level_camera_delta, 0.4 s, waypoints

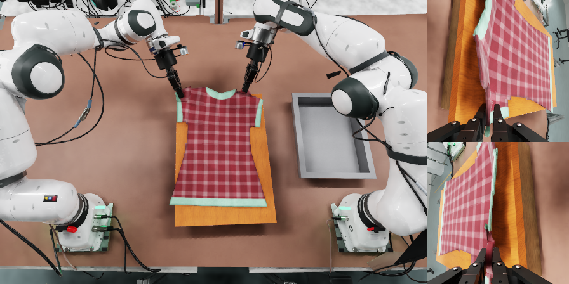R 121 891 561, -30 61 -74, -2 77 64, 11. L -138 893 536, 36 61 -71, 3 -77 -64, 13. Camera 1038, -1 94 35, 100 1 0

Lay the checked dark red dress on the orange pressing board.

R500514510500500500489 L500513508500500500487
